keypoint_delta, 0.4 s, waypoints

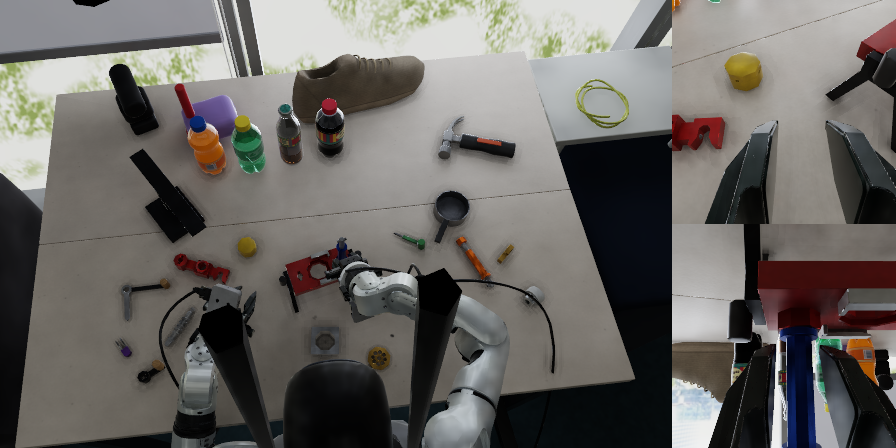R 7 949 392, -24 70 67, -94 0 -35, 24. L -179 974 334, 30 45 84, 94 0 -34, 26. Camera 1047, -1 90 44, 100 1 0

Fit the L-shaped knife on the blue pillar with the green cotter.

R536461468494509490485475516 L377484526425560488403561447
